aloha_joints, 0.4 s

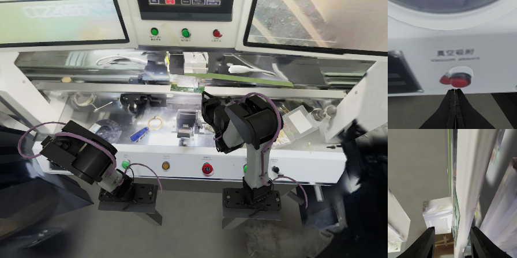R joints 28 111 24 81 5 93, 385 -41 119, 91 39 -10, -11 0 -99, 32. L joints 65 79 27 -32 13 65, 116 391 4, 24 0 -97, -1 -100 0, 0. Camera -178 -31 857, 48 3 -87, 5 -100 -1
[1.138, 1.382, 0.478, -0.560, 0.223, 1.127, 0.00, 0.490, 1.938, 0.424, 1.417, 0.082, 1.620, 0.35]

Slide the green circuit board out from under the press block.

[1.185, 1.239, 0.394, -0.552, 0.230, 1.138, 0.00, 0.485, 1.975, 0.468, 1.415, 0.077, 1.616, 0.36]
